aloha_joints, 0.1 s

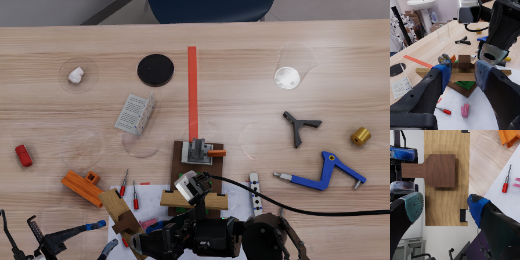R joints -4 12 -28 91 67 17 -56, 181 85 157, 6 93 -35, 36 -35 -86, 49. L joints 21 -64 39 89 -18 -9 -58, 184 131 198, 55 -84 -2, -83 -54 -13, 25. Camera 125 2 814, 33 -1 -94, -3 -100 0
[0.369, -1.122, 0.676, 1.551, -0.317, -0.163, -1.010, 0.27, -0.068, 0.214, -0.494, 1.596, 1.169, 0.292, -0.981, 0.52]

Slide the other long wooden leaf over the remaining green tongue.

[0.349, -1.107, 0.682, 1.561, -0.312, -0.178, -0.987, 0.28, -0.068, 0.214, -0.494, 1.596, 1.169, 0.292, -0.981, 0.41]
